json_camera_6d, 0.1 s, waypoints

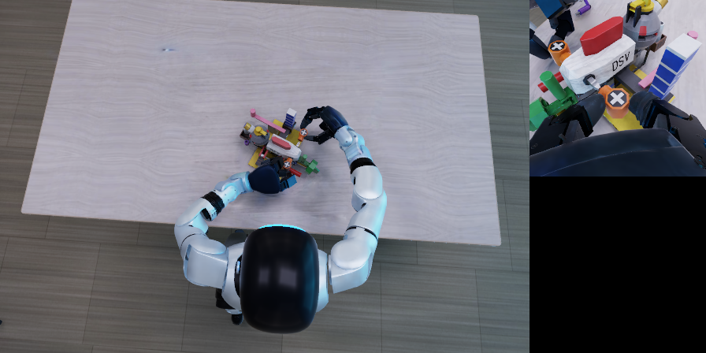R 122 -132 954, -78 36 51, -30 -93 20, 22, tips -16 75 127, -16 105 125, -51 51 54. L 67 -15 941, 62 -38 69, 78 19 -59, 0, tips -1 80 122, 0 85 126, 43 43 56. Camera 996, 0 -23 -97
{"right": {"position": [0.122, -0.132, 0.954], "rotation": [-0.546, -0.006, -0.837, -0.300, -0.932, 0.202], "gripper": 0.022, "thumb": [-0.016, 0.075, 0.127], "index": [-0.016, 0.105, 0.125], "middle": [-0.051, 0.051, 0.054]}, "left": {"position": [0.067, -0.015, 0.941], "rotation": [-0.089, -0.906, -0.415, 0.782, 0.195, -0.593], "gripper": 0.000, "thumb": [-0.001, 0.080, 0.122], "index": [0.000, 0.085, 0.126], "middle": [0.043, 0.043, 0.056]}}

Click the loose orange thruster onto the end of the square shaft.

{"right": {"position": [0.126, -0.130, 0.956], "rotation": [-0.553, -0.012, -0.833, -0.297, -0.932, 0.210], "gripper": 0.000, "thumb": [-0.016, 0.075, 0.127], "index": [-0.016, 0.105, 0.125], "middle": [-0.051, 0.051, 0.053]}, "left": {"position": [0.068, -0.014, 0.941], "rotation": [-0.082, -0.902, -0.423, 0.783, 0.204, -0.588], "gripper": 0.000, "thumb": [-0.001, 0.080, 0.122], "index": [0.000, 0.085, 0.126], "middle": [0.043, 0.043, 0.056]}}
